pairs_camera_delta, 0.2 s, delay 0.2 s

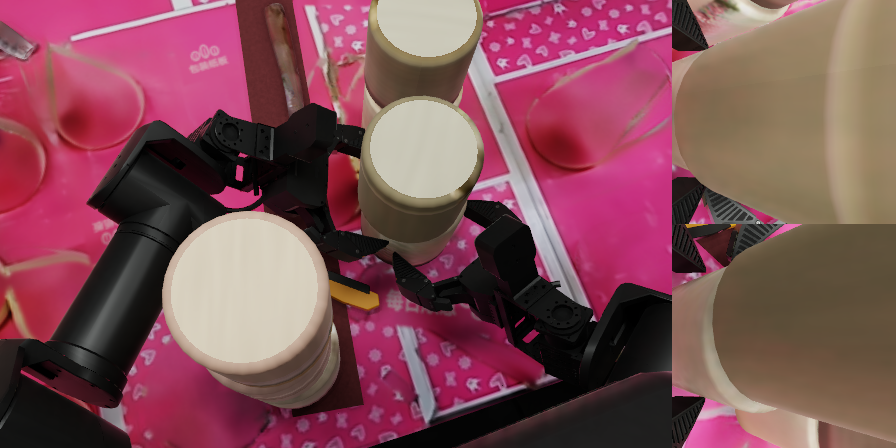R 113 6 853, -50 -41 76, 79 -58 20, 107. L 72 -25 836, 81 20 55, -4 95 -30, 108. Camera 870, 0 -31 -95

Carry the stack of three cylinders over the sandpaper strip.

R: position x=+3 y=+3 z=-4 rotation rx=+0.0 ry=-0.1 rz=+0.0 grip=+1 | L: position x=-6 y=+1 z=+0 rotation rx=-0.1 ry=-0.3 rz=+0.0
